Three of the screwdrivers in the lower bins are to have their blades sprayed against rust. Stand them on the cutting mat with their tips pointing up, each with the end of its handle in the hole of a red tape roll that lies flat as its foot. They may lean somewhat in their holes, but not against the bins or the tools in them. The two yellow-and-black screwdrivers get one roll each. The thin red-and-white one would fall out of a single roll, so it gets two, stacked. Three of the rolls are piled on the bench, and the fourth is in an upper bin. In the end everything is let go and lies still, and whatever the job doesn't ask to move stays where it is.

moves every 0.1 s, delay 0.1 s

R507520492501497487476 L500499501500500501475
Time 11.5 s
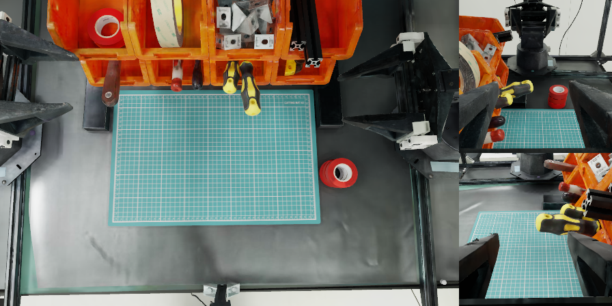C581 R539604284401514499500504600057 L455586282600499496496497400057

R515541485502493475476 L500498502501499501475
R520550478503491466486 L501488514504495509486
R520548477504490463500 L501477525508491517500
R519544479506490461500 L500473533509489523500
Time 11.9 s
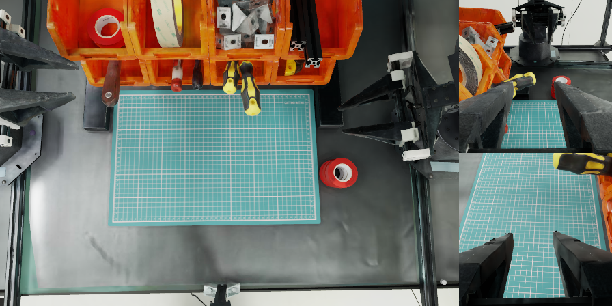C581 R547623278414551492492503600033 L455585285599510500500501400033

R517541482506490460500 L500475534508490525500
R516536484507491461500 L500482532505491528500
R515534484508491461500 L500486530503492529500
R514529485509491463500 L500491530501494532500
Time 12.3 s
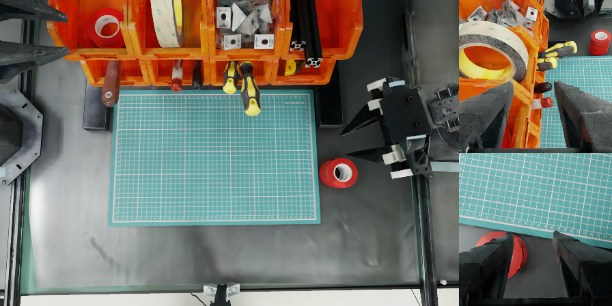C581 R555639273452587490482502598033 L456580296589543512508512401033

R512526486509492465500 L499494531500495534500
R508518490508494473500 L498497531497496535500
R505511492506495481500 L498500529495497535500
R502504495503497491500 L498503528492498535500
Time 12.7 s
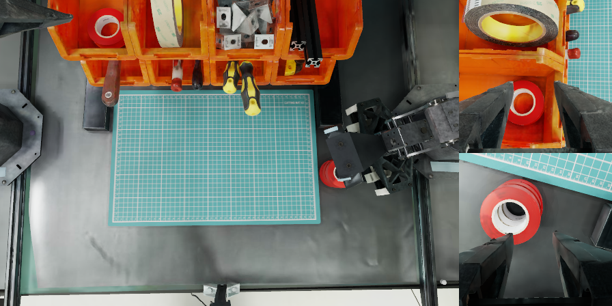C581 R561647269489599496475501597033 L456581306561578514505514401033

R499498497501499497500 L497506527491500535500
R497496498 L496507524490500532500
R496495498 L495507522489501530500
R497495499 L496503516491501522500
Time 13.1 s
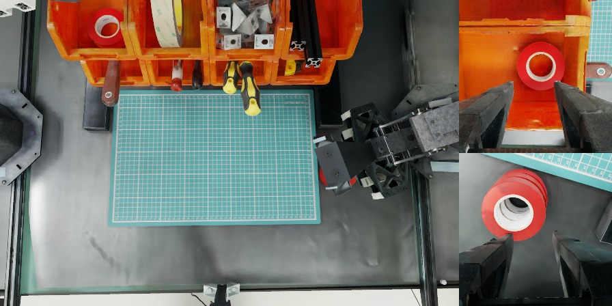C581 R561648269493600497474501597033 L456586314527596505500505400033

R497495499 L496501512493500515500
R498495499 L497496506497500506500
R499496499 L498493503
R499497499 L498491502
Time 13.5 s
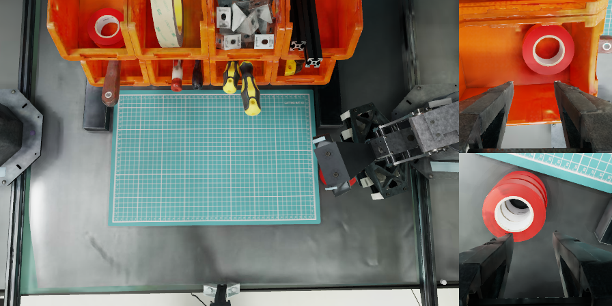C581 R561647269492600497474501597033 L456588317508600497499497400033

L497492502
L498492501
L498492501
L498492500
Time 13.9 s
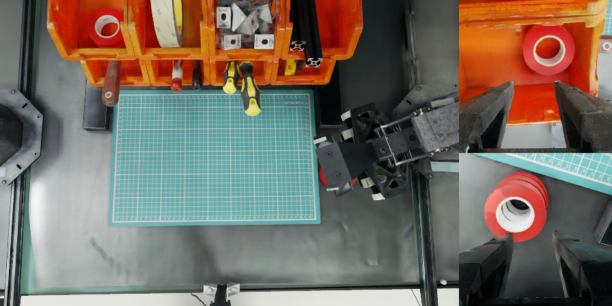C581 R561647268491600497474501597033 L456588318508600496499497400033

L498494500
L498495500
L498497500
hold
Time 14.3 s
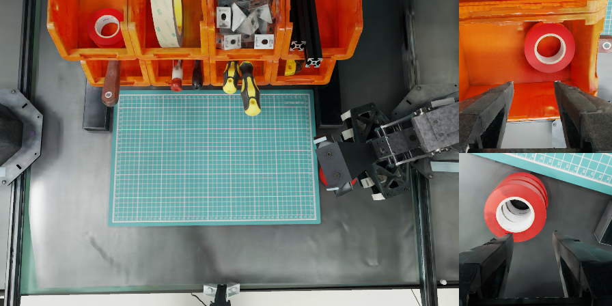C581 R561647268491600497474501597033 L455587318509600497499497400033

hold
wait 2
R499509500 L501510500
R497516501 L502519501
R496525501 L503536501
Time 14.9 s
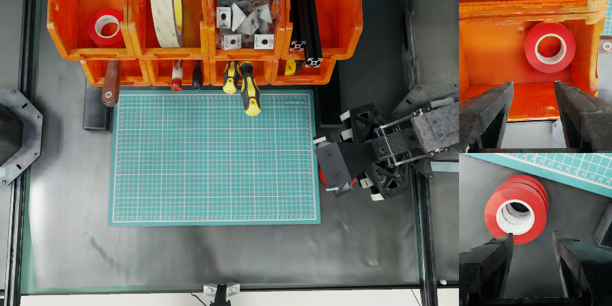C581 R560647268490599496474501597033 L455587318510599497499498400033

R498532502 L504548501
R500530502 L504549500
R501526503 L504545500
R503517504 L503534499
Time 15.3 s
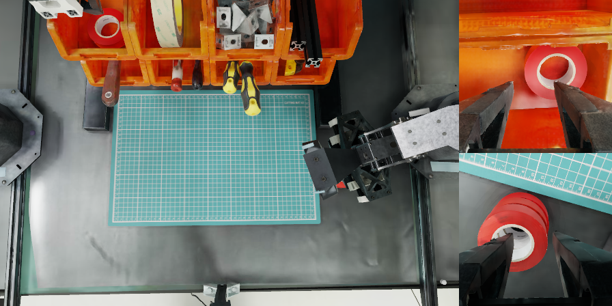C581 R557655267489599496474501597033 L457602318510599497500497400033

R504510504 L502527498
R505506504 L501518497
R505506504 L500511498
R505505504 L500507498
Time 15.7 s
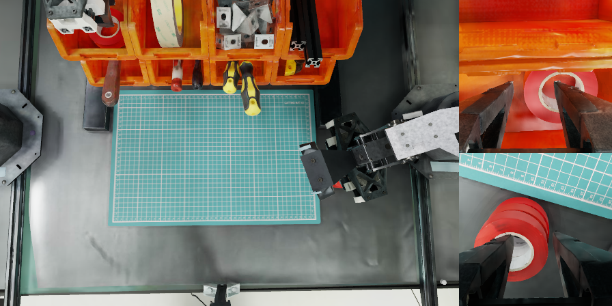C581 R557657267489599496474501596033 L457609319511599498500498400033

R505505504 L500506498
R504504504501500499468 L500506498
R502503502500500499468 L500505498
R501501501500500500482 L500504499
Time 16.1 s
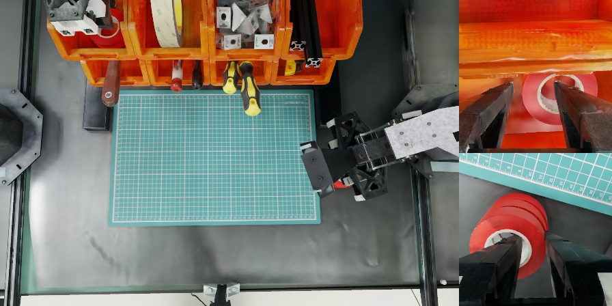C581 R558658268490599497474500597017 L457609318510599497500497400033

R501501500500500499487 L500502500
R501501500500500500487
R501501500500500500487
L500500500499500500467
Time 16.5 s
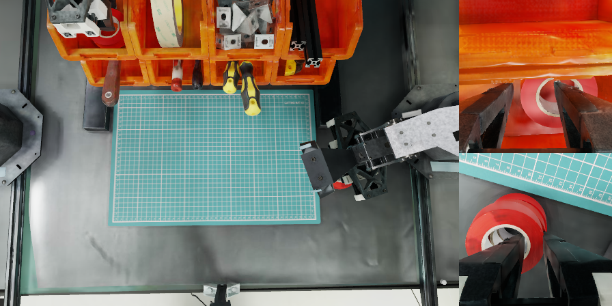C581 R558658268490599497474501596015 L457610318510599497500497400033

L500500500500500501467
L500500500500499500481
L501499499500500500486
L501499499500500500486
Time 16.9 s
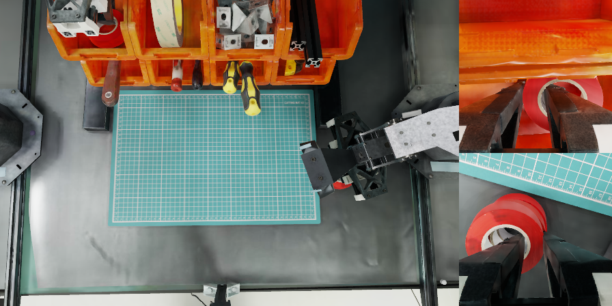C581 R558658268490599497474501596015 L457610318509600497500497400014

L501499499500500500486
R501494500
R501488500
R500483500 L500487501
R496479499 L499475501
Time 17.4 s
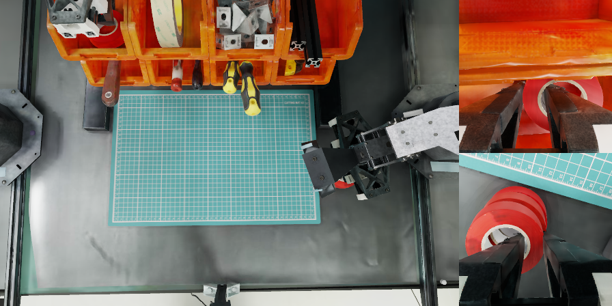C581 R560658269493600497474501596015 L457610318509600497499497400014

R494483498 L498454502
R493488498 L497440503
R493491498 L497446504
R493492498 L497456503
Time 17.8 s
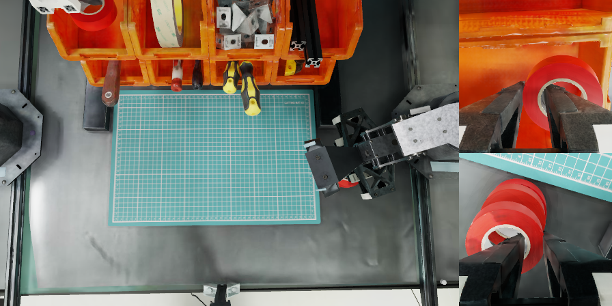C581 R560655269494600498474501596015 L457595318508600497499497400014

R493492498499500503490 L497476504
R493492498499500503490 L497488504
R494494499 L498495504
R497496499 L498497504
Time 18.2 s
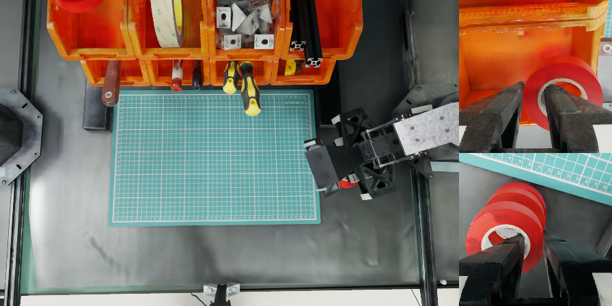C581 R559653269492600497474501596015 L457587318508600497498497400014

R498498499 L498498504
L499498504
L499498503
L499499502
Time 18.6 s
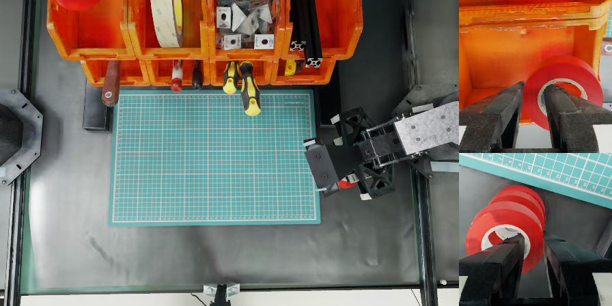C581 R558653269491600497474501596015 L456587319509600497499497400014

hold
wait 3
R489501495500497500490
R478502490500494500490
R457506482500490499490 L501499489
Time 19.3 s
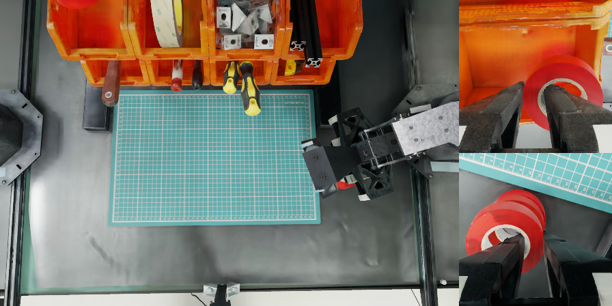C581 R556653268491599497472501596015 L456587319509600497500497400014

R442507474500486499490 L502500478
R432508469500484500490 L504501462
R428509466500483500490 L504503451
R440520472500486500490 L504504448
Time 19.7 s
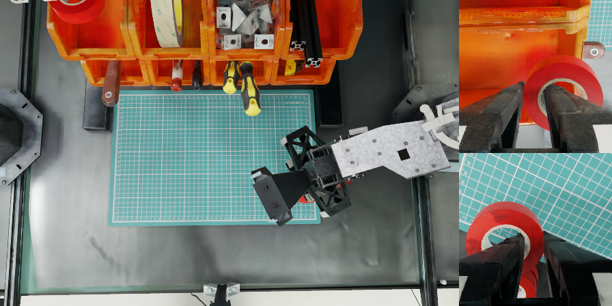C581 R532655259492600495454501589015 L458586309510599497500497400014

R453531477500489500490 L504504448
R475533487500494500490 L503506449
R490529492500497500490 L503505449
R498517496 L503505449
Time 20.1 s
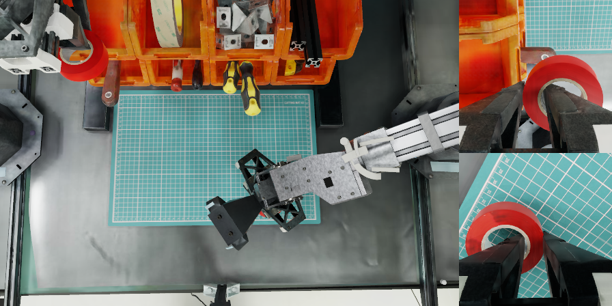C581 R520665255493600494447501585015 L459586293510599497500497400014

R500506496 L503505449
R500503497 L504508450
R500503497 L505511451
R501504497500499500519 L506519453
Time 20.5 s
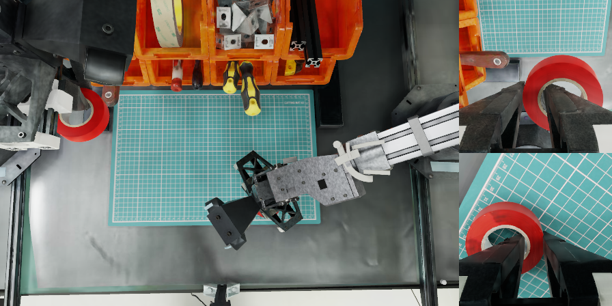C581 R520667254493600494446501584015 L460587275510599497500497400014

R500503497500499500519 L507524455501502502490
R501502498500499500514 L508538462501502502490
R501499497 L508549466501503502490
R500486498 L509564478501503502490
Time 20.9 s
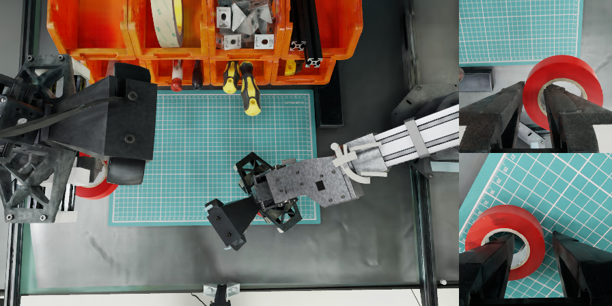C581 R520668254493600494446501584032 L463597258510599496497496400014

R500474499 L509574489502504502490
R517462507500504501500 L508579501501504502490
R533455514499508502500 L506581506501504502490
R555466524500512502500 L505580510501504501490
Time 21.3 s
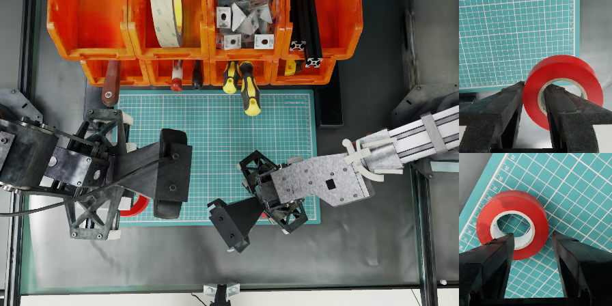C581 R523661254493600494448501585032 L466619256510599496493497400014

R570479531500515500500 L505581512502504501490
R573488534500516500500 L504578520501503502490
R573492534501517500500 L503575528501503502490
R557496529501514499500 L501564534
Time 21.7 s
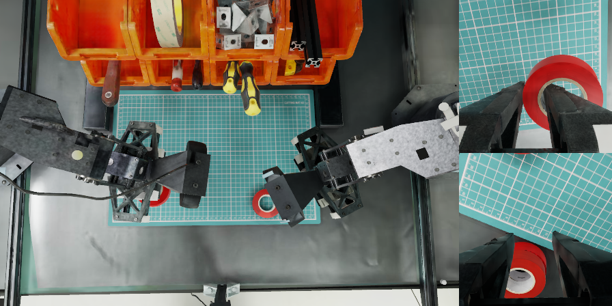C581 R545652262491599495463501593032 L470645260510599496488497401014

R544499523501510499500 L499555535
R525501514501506499500 L496543522
R513502509501503498500 L494534510
R507504506 L493520502
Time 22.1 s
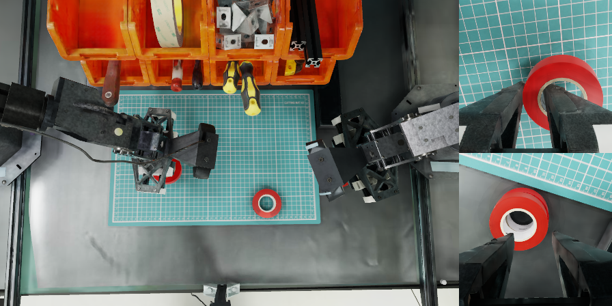C581 R558650267489599496472501596032 L472662270510599496489497401014

R506504506 L492512499
R505504505 L492507499
R505504505 L492506499
R503503504 L492505499
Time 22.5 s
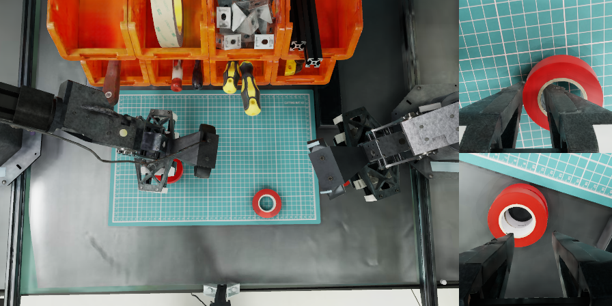C581 R559651268490599496472501596032 L472664271510599496489497401014

R502501502 L493505499
R501501501 L494504499
L496502499
L497502499
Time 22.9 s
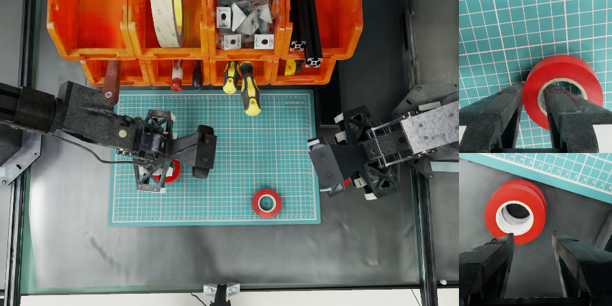C581 R559651269491600497473501596032 L470666270509600496488497401014

hold
hold
hold
hold
R499508500 L500500500500500500518
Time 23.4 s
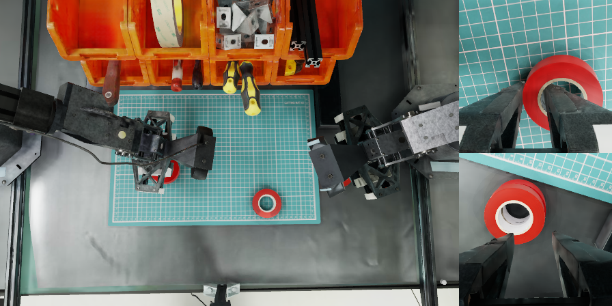C581 R559651269491600497473501596032 L470666270508600496488497401014

R498516501 L500500500500500500518
R499525501 L500500500500500500514
R499529501
R499526500 L501490500
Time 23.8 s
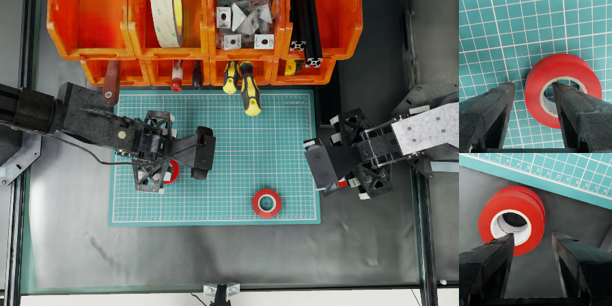C581 R559657269491600497474501596032 L470666270508600496488497401030

R499522500 L501481500
R500513500 L503463497501497497500
R501506501 L508446492501495494500
R501503500 L510436483501490489500
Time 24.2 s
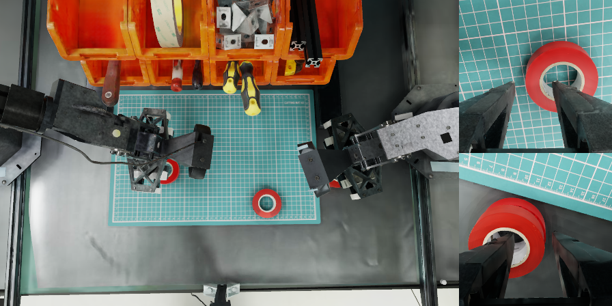C581 R558663269491600497474500597032 L468660270507600498490498401030

R501502500 L511432476502486485500
L511435474501485483500
L511439475500485483500
R501501501500500500469 L510452483499488487500
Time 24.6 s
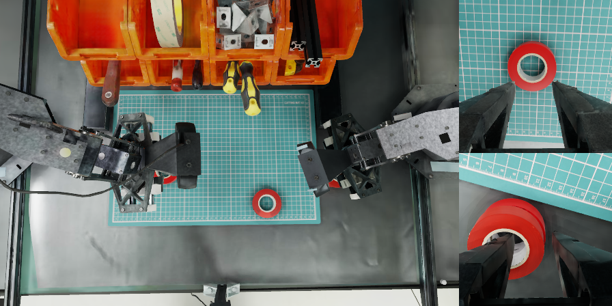C581 R558663269491600497474500597032 L471640262522598502507501400030

R501501500500500500469 L509462488499492489500
R501500500500500500482 L507476495500495493500
R500500500500500500487 L506484498500498496500
R500493500500500500487 L504490499
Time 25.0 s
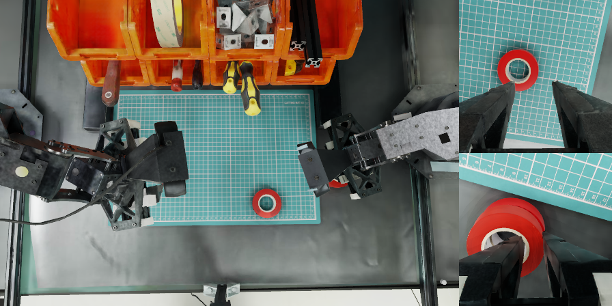C581 R558663269491600497474500597015 L473631259530595504516499401030

R501487500500500500487 L504491499499499497500
R500482500 L505491500499499497500
R496479498 L505491500499499497500
R494484498 L504493500
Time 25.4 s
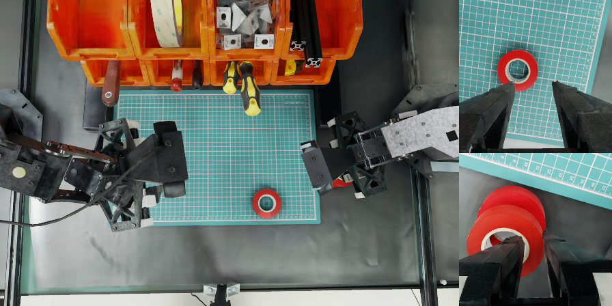C581 R560661270493600498474500596015 L473630259531595504516499401030

R493490498 L502496500
R494493498 L502497500
R494494498 L501498500
R494494498
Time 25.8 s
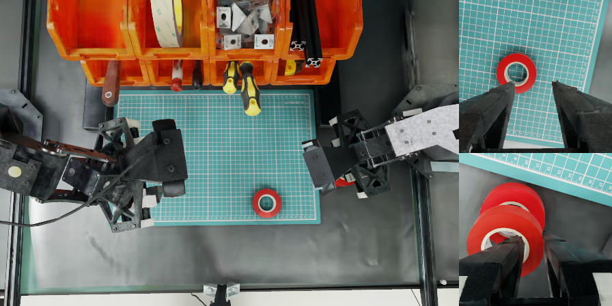C581 R560659270493600498474500596015 L474629258532595504517498401030

R494494498
R495495499
R497497499
R498498499
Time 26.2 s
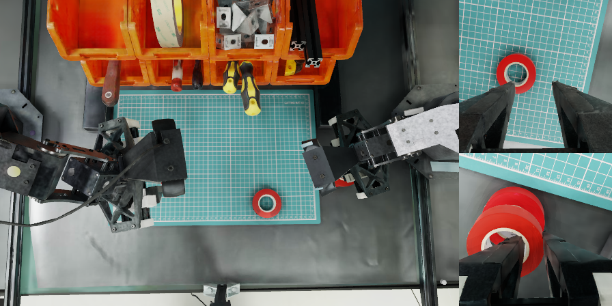C581 R559658269491600497474500596015 L474628258532595504517498401030

hold
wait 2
R489500495500497500490 L502491505501498500500
R479500490500495500490 L505482509501497501500
R460501482500490499490 L506481519505485501500
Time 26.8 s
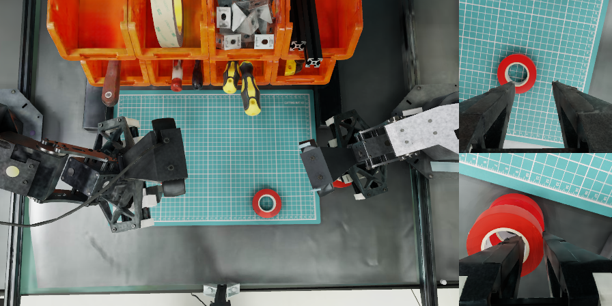C581 R556657268490599497473500596015 L474627259532595504518499402030

R447501475500487499490 L506486526508474502500
R437501470500485499490 L506493529512467501500
R433501467500484499490 L506498530515465500500
R440506470500485499490 L505499529517465498500
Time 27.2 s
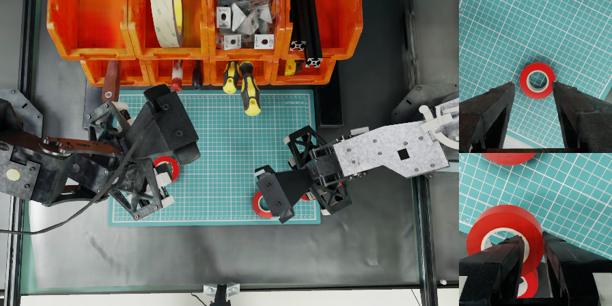C581 R537657261491600496458500591015 L477621268528593523549507413030

R448510474500487500490 L504499527518467496500
R469516484500492500490 L504499527519467494500
R487520491499497500490 L505497527520468492500
R498514495 L504497527521469489500
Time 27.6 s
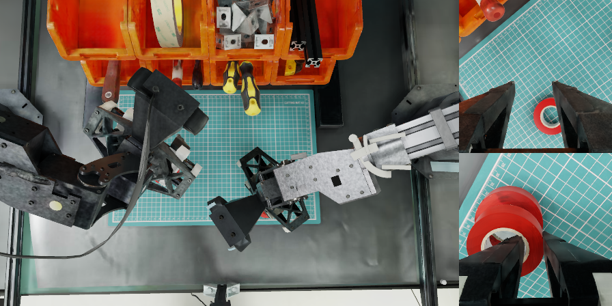C581 R520662255492600495446501584015 L480620279517582555585516450030

R500507497 L503497526523470488500
R501503497 L503497524523474487500
R502504498 L503496522522476487500
R502504498500499499519 L501497516518482490500
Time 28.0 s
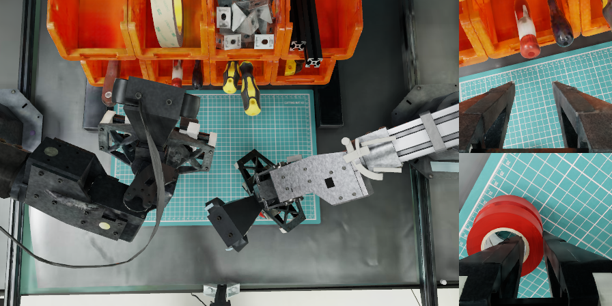C581 R520663254492599494446501584015 L482619287508565575598508483030

R502503498500499499519 L500498513514487493500
R502502498500499500514 L500498508509493497500
R501500498 L499500505505497500500
R502487499 L499500503
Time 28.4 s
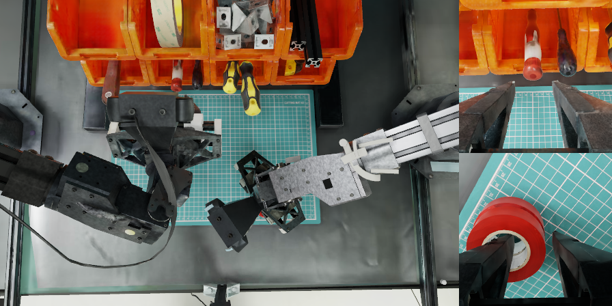C581 R520664254492600494446501584032 L483618291503554584600499497030

R502474500 L498501502
R517466508500504500500 L498501502
R531462515500508502500 L498501502
R553477525500513502500 L498501502
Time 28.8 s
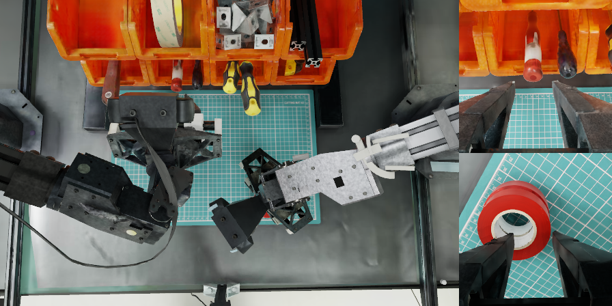C581 R524658255494600494447502585032 L483618291502553585600500498030

R567494532500515501500
R570504534500516501500
R568507534500516501500
R554506528501514500500
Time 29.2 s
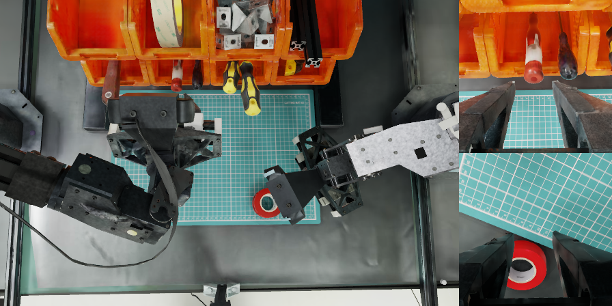C581 R549655264491600495465501594032 L483617291502553585600500498030

R540506522501511500500
R523505514501506500500
R510503508
R503502506
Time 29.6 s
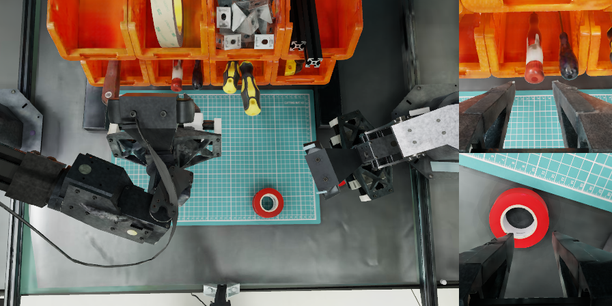C581 R559655268490599496472501596032 L482618291502552585600500498030

R502502504
R502502504
R502502505
R501502504
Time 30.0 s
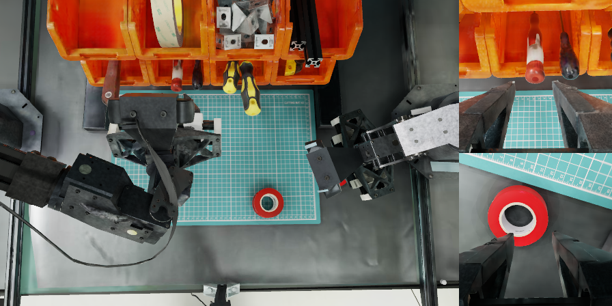C581 R559656269490599496473501596032 L482618291502552585600500498030

R501501502
hold
hold
hold
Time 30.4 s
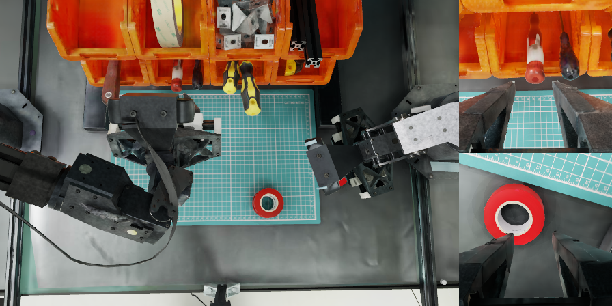C581 R560656269491600497474500597032 L482618291502552585600500498030

R500509500 L501505507
R498516500 L501510514499499500500
R498525501 L500515523
R498529501 L500518527499498500500
R498527501 L500517526
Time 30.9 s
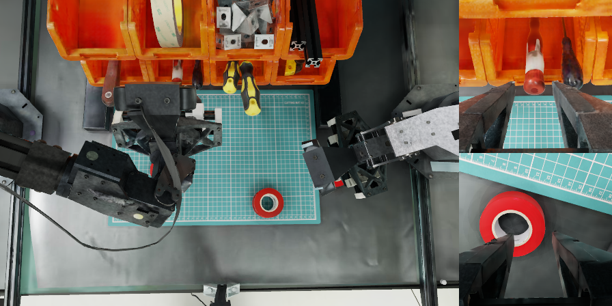C581 R559661269490599497474500597032 L482621297500553585600500499030

R499523501 L500515522
R500514501 L500509512
R501507501 L501504504
R501503501 L501502499
